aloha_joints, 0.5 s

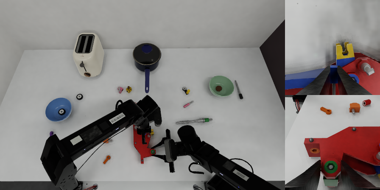R joints 36 65 24 -2 -44 -37, 146 -45 57, -3 87 -49, 100 3 -1, 27. L joints -48 108 86 -56 8 38, 252 -14 66, 1 -26 -97, -100 -5 0, 8. Camera 56 -1 805, 44 1 -90, 0 -100 -1
[-0.841, 1.885, 1.507, -0.970, 0.144, 0.663, 0.09, 0.635, 1.139, 0.414, -0.043, -0.768, -0.648, 0.30]

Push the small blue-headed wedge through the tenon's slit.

[-0.827, 1.856, 1.469, -0.958, 0.151, 0.683, 0.00, 0.635, 1.139, 0.414, -0.043, -0.768, -0.647, 0.00]
